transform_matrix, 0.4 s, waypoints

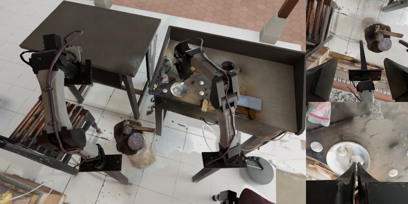R 447 -134 73, 31 10 -94, 26 -96 -2, 3. L 273 347 302, 48 -2 -88, -1 -100 1, 87. Camera -190 30 929, 50 1 -87, -2 -100 -2
right matrix: 0.913 0.264 0.312 0.447 0.244 -0.964 0.103 -0.134 0.328 -0.018 -0.944 0.073; gripper: 0.003
left matrix: 0.879 -0.015 0.476 0.273 -0.008 -1.000 -0.017 0.347 0.476 0.012 -0.879 0.302; gripper: 0.087

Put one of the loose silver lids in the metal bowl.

right matrix: 0.924 0.217 0.315 0.446 0.207 -0.976 0.066 -0.129 0.322 0.005 -0.947 0.070; gripper: 0.000
left matrix: 0.879 -0.015 0.476 0.273 -0.008 -1.000 -0.018 0.347 0.476 0.012 -0.879 0.303
